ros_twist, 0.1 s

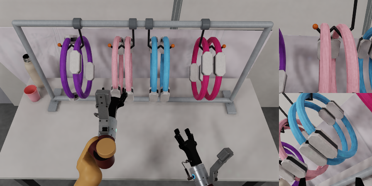R 437 -170 198, 94 30 19, 35 -68 -65, 69. L 546 96 329, 100 -5 -8, -5 -100 1, 69. Camera 1 1 1008, 62 -1 -79, -2 -100 -1

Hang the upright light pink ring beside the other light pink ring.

finished: true
